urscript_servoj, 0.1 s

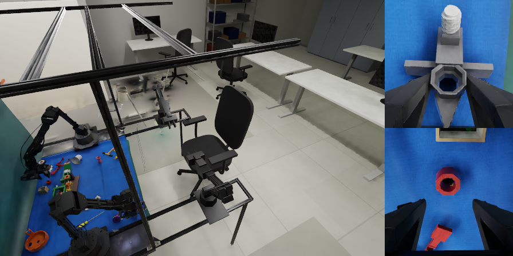R joints -38 21 9 -1 59 -30, 265 -136 68, 1 1 -100, 99 -15 1, 44. L joints -81 0 50 32 35 -106, -258 361 34, 0 -35 -94, -100 -1 0, 30. Camera -346 1033 1182, -32 -70 -63, -91 42 0
servoj([-0.6631, 0.3616, 0.1547, -0.0099, 1.0217, -0.5253]) # right
rq_move(87) # right
servoj([-1.4198, 0.0071, 0.8692, 0.5518, 0.6071, -1.8459]) # left
rq_move(141) # left

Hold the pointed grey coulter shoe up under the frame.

rq_move(84) # right
servoj([-1.4078, -0.0371, 0.8509, 0.5090, 0.7001, -1.7810]) # left
rq_move(255) # left
